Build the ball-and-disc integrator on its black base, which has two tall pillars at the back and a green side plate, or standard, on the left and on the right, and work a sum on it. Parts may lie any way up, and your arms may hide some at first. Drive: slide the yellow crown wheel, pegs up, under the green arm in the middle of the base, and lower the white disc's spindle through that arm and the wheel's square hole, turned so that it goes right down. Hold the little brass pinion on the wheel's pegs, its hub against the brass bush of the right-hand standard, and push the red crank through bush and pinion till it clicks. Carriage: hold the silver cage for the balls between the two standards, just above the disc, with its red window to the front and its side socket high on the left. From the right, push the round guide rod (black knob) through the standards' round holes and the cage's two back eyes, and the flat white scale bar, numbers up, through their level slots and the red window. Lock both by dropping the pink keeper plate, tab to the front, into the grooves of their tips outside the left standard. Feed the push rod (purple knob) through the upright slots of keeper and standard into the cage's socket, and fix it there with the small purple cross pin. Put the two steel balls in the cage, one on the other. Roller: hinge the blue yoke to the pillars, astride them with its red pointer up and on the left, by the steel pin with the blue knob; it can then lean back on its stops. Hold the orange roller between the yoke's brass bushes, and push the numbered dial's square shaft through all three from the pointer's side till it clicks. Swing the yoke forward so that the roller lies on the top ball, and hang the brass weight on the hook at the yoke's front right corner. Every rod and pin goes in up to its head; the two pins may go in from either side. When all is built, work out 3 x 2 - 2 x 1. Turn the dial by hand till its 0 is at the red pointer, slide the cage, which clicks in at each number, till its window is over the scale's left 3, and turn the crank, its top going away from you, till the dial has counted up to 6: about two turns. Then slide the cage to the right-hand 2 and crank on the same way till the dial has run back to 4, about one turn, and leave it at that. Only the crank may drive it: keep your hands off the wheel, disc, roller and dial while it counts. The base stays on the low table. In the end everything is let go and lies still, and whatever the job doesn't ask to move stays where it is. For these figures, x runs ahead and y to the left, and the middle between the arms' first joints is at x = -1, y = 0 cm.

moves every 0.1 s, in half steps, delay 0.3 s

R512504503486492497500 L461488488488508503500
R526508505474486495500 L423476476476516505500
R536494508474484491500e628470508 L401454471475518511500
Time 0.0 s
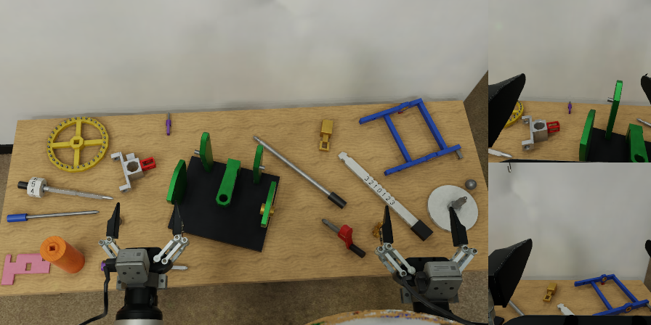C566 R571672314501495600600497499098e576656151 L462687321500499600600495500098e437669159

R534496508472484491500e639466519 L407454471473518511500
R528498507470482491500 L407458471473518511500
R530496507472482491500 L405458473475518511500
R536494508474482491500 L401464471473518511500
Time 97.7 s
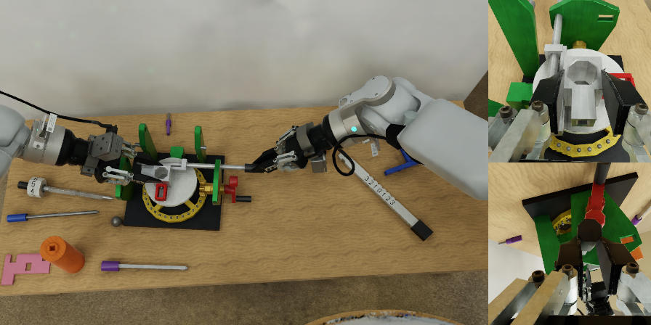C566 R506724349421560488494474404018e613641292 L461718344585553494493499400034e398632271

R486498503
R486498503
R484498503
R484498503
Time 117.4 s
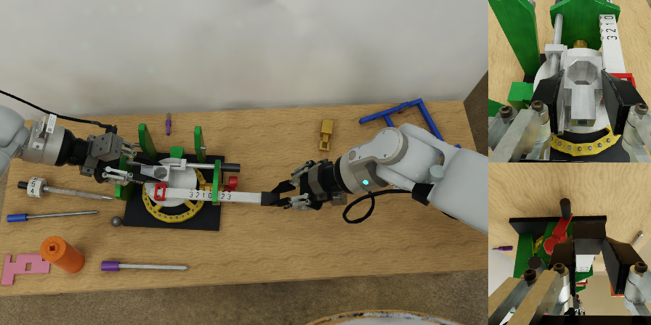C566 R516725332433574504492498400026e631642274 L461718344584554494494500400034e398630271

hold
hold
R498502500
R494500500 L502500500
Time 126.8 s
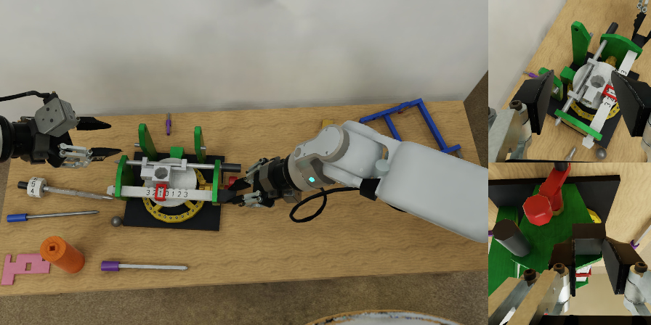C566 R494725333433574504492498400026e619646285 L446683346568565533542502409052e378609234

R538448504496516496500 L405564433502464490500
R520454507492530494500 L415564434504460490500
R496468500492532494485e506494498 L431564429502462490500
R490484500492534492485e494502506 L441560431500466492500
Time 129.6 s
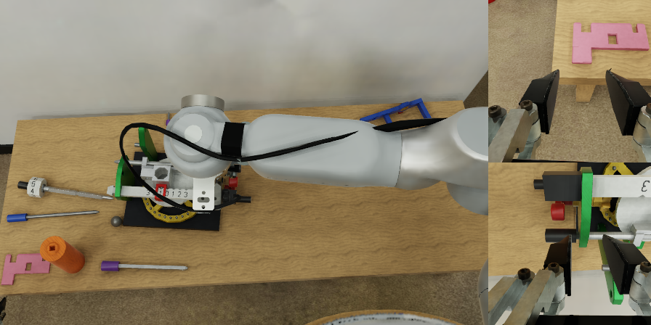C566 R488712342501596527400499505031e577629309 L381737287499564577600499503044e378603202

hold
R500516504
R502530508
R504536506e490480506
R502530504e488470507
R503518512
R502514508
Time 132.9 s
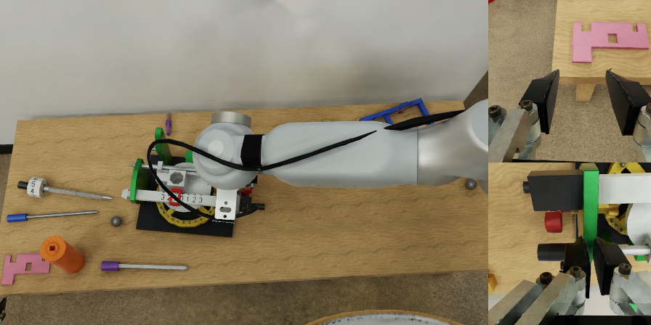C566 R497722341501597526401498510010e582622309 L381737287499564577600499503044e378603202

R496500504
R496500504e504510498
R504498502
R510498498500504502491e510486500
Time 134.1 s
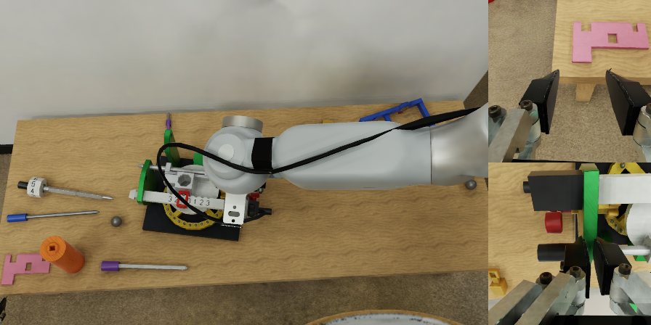C566 R501722339500597526401497514010e585619309 L381737287499564577600499503044e378603202

R530498501500506498491
R530498501
R528498501502506498491
R528498501502506498491
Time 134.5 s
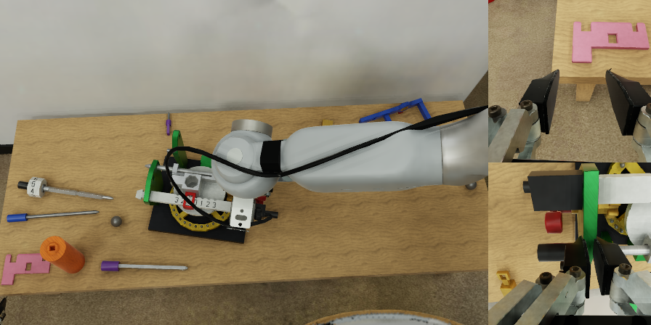C566 R504722337501597526401497517010e588617309 L381737287499564577600499503044e378603202

R528500501500506498491
R528500501500506498491
R528500501500506498491e510478498
R528500499500506498491e510476498
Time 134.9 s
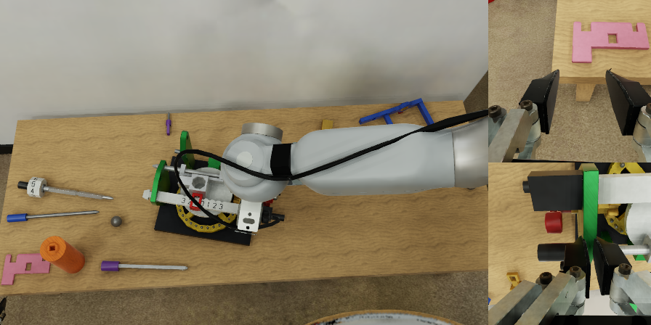C566 R507722336502597526402497519010e591616308 L381737287499564577600499503044e378603202

R526500501
R524502501
R524502501502504498491
R522504501
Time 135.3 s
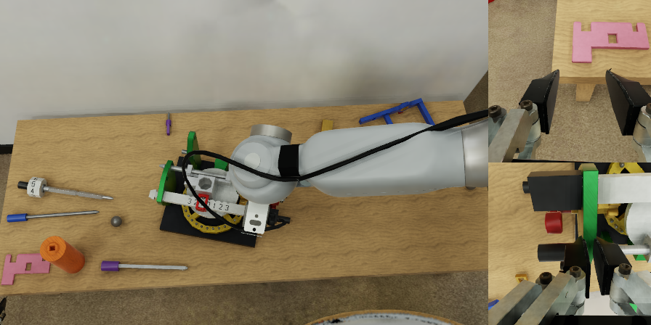C566 R510722335502597525402497521010e593614308 L381737287499564577600499503044e378603202

R518504503
R516504505
R516504505
R516504505
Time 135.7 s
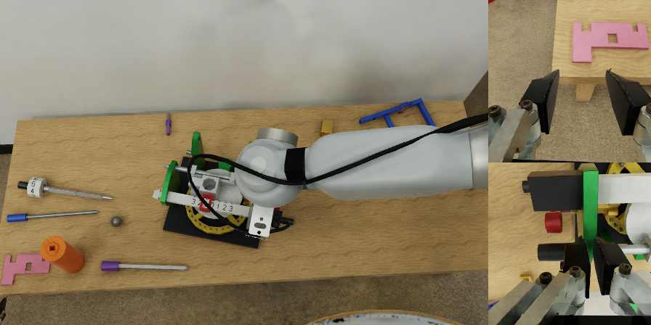C566 R512722335502596526402496522010e594614307 L381737287499564577600499503044e378603202

R516504505
R516504505
R516504505
R516504505
R506502504500502500519
R496500504502500502519
R498476496502500502515
R499450488500500500505
R528460499500500500473
R553484515502498498472
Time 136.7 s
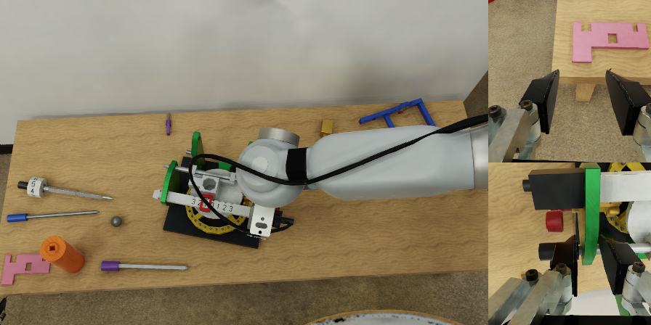C566 R512722334502596526403496522025e595614307 L381737287499564577600499503044e378603202

R552502511500498498483e533478488
R540508508500498498500
R541510512
R543512512
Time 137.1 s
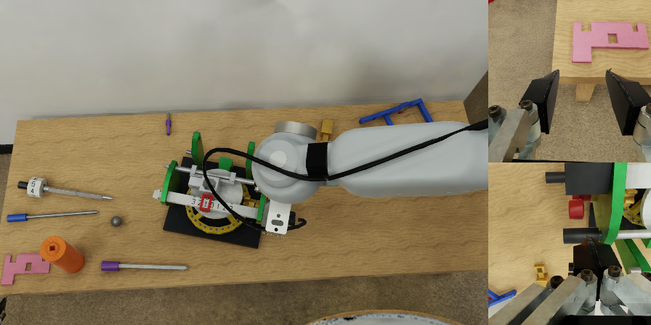C566 R520717334503597526402497521000e601610304 L381737287499564577600499503044e378603202

R530508509500500498500
R514514507
R506518510
R506520508
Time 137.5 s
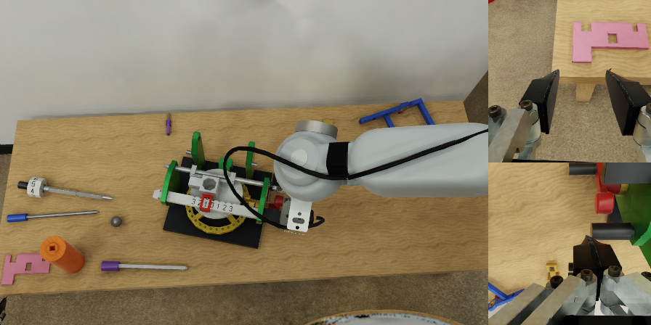C566 R527719335504597526402499520000e605608303 L381737287499564577600499503044e378603202

R504516506
R502514508
R502514508
R504516508
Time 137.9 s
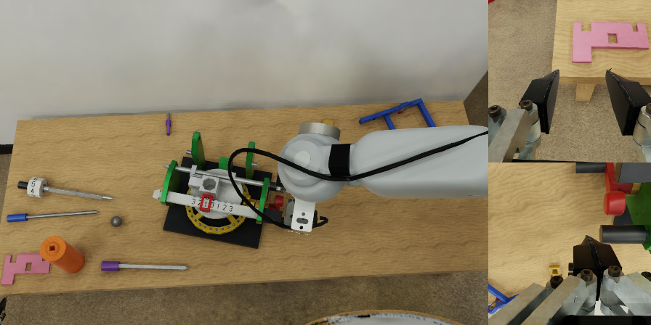C566 R528722336504596526402499520000e606609302 L381737287499564577600499503044e378603202

R502510506
R502506504
R500506506
R500506506
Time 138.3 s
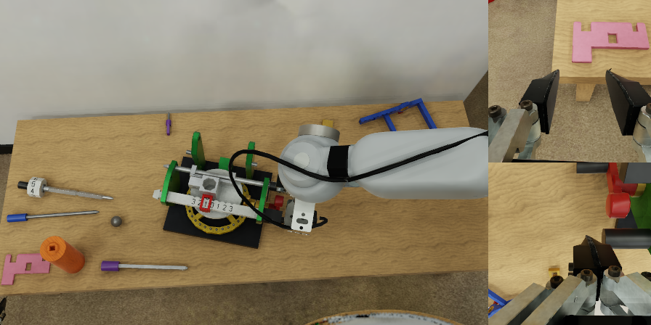C566 R528724337504596526402499520000e605610303 L381737287499564577600499503044e378603202

R500504504
R500502504
R500502504
R500500504
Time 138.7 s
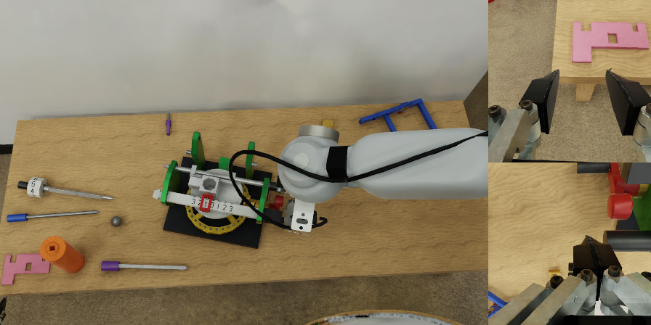C566 R528725337504596526402499520000e605611303 L381737287499564577600499503044e378603202

R500500504
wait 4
R496500502
R492500504
R490500502
R490500502
R490500502
R488500501
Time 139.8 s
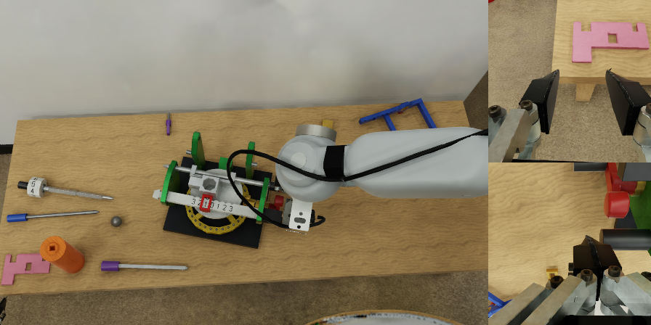C566 R527725338504596526402499520000e604611303 L381737287499564577600499503044e378603202

R488500501
R488498501500498500500
R492498502
R496498500
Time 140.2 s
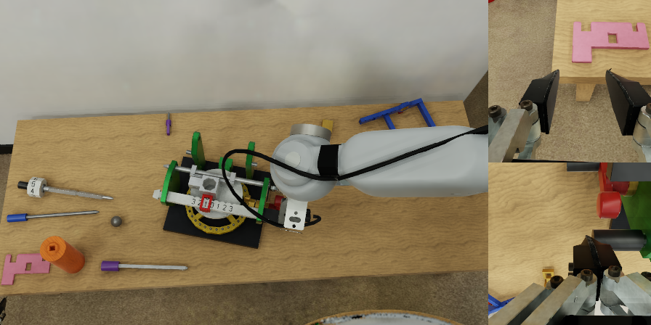C566 R525726338504596526402499520000e602611304 L381737287499564577600499503044e378603202

R496498500
R496498500
R496498500
R496498500
R496498502
hold
R500500500
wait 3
L501514516
L500526532498502502500
L500528538
L496522534
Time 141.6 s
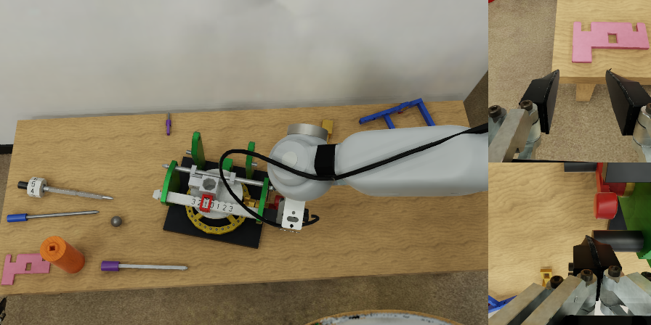C566 R525726338504596526402499519000e602611304 L381738287498564576600499503044e377604204

L497516528
L497512522
L495506514
L498504508
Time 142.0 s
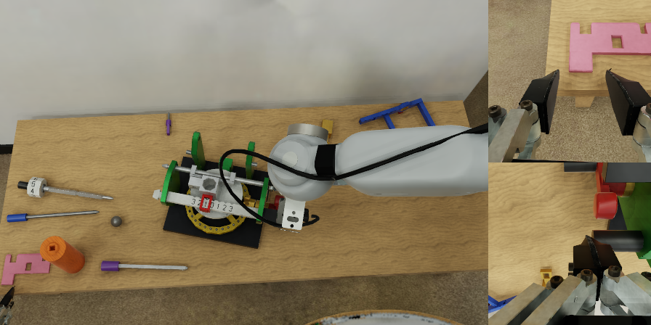C566 R525726338504596526402499519000e602611304 L381743294499565576600499502044e376608210

L498502504
hold
hold
hold
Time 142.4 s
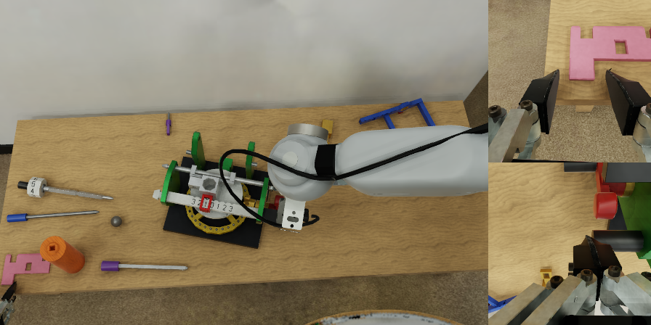C566 R525726338504596526402499519000e602611304 L381744296499565576600499502044e376609213

L500504504
L500508510
L500506508
L500506502
L498508500
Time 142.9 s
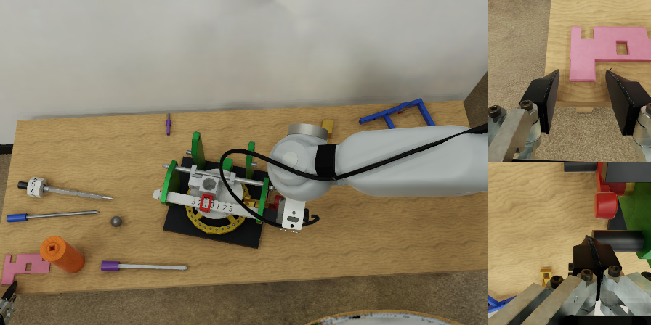C566 R525726338504596526402499519000e602611304 L381745297499565576600499502044e376610214

L500512498
L500512498
L500508498
L500500500
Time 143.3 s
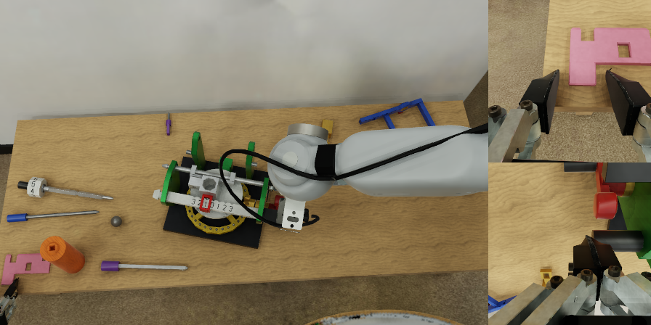C566 R525726338504596526402499519000e602611304 L380746298499565576600499502044e376611216

L500500500
L500500500
L500498498
L502496496
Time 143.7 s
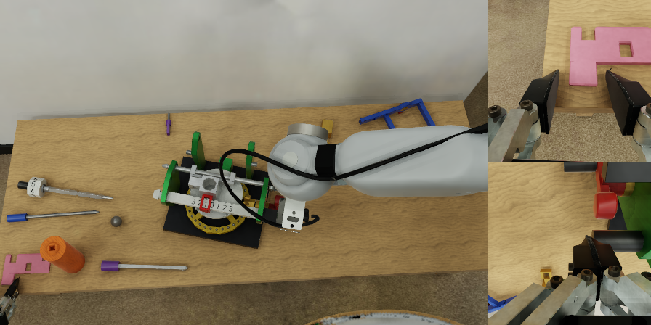C566 R525726338504596526402499519000e602611304 L381747298499564576600499502044e376612217

L502496498
L502496500502500500460
L500498502502500500460
L500500500500500500469
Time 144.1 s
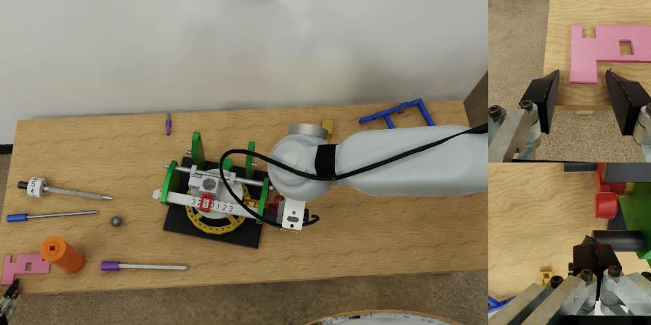C566 R525726338504596526402499519000e602611304 L381747297499565576600500502044e376611216

L502504496498500500485
hold
hold
hold
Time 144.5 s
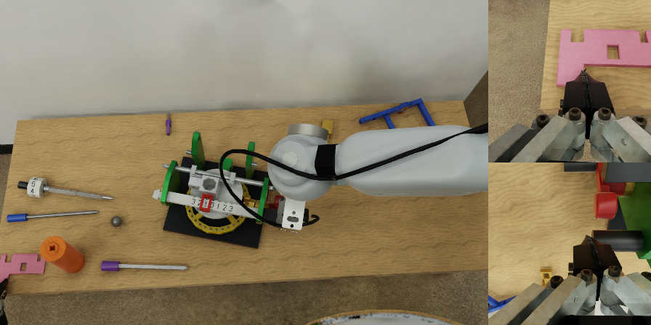C566 R525726338504596526402499519000e602611304 L381746298499564577600500502000e376611216

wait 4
L498490496500500500537
L498478494502502500537
L491472486502502498529
L485472481502502498510
L485478485
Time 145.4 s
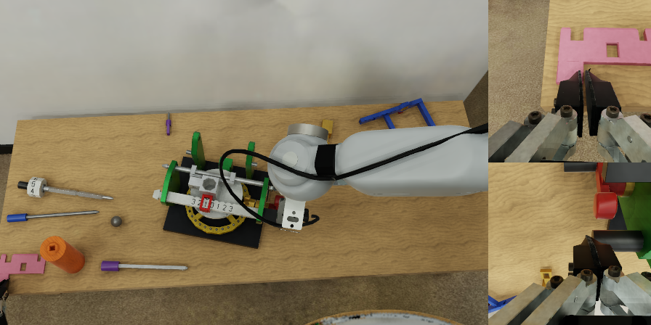C566 R525726338504596526402499519000e602611304 L380745296499565576600500501027e376610214

L492484494
L500490504
L500492506
L500494508
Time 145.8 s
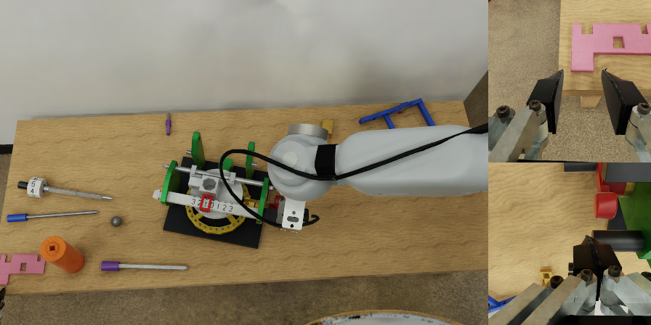C566 R525726338504596526402499519000e602611304 L378742292500565576600499501036e376607209

L500494508
L500494508
L500494508
L500494506
L500496504
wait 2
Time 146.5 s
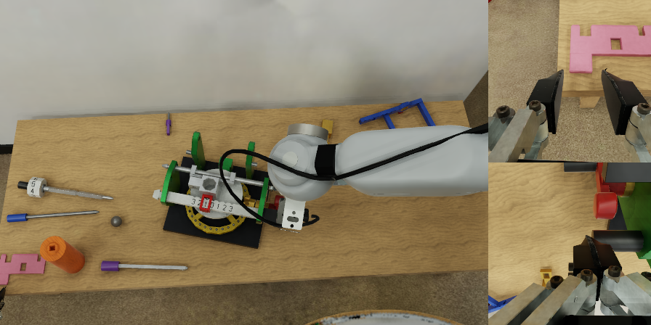C566 R525726338504596526402499519000e602611304 L378741293500565576600499500036e376607208

hold
L500504504
L500508508
L502510510
L502510508
L500512508
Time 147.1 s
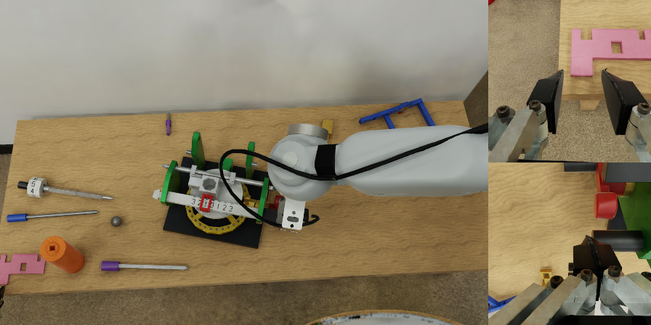C566 R525726338504596526402499519000e602611304 L378741294500564577600499501036e376607209

L500512508
L500512506
L500512506
L500512504
